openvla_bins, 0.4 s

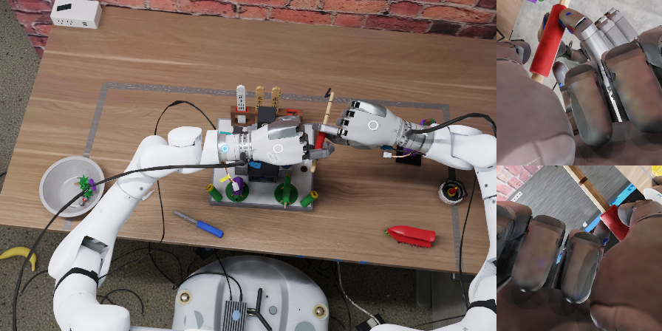R 164 -76 1149, -66 -5 75, 64 49 59, 13, tips -21 -152 236, -19 -172 236, -2 -142 143, 18 -144 136, 36 -150 126. L 151 -43 1131, 66 -27 70, 70 -14 -70, 28, tips -46 144 231, -45 179 231, -14 143 136, 7 145 130, 26 151 122. Camera 1352, 0 -38 -92

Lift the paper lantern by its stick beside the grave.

128 128 128 128 128 128 0 128 128 128 128 128 128 128 128 128 128 128 128 128 128 128 103 139 101 128 128 128 81 128 128 128 128 128 128 128 128 128 128 128 128 128 128 128
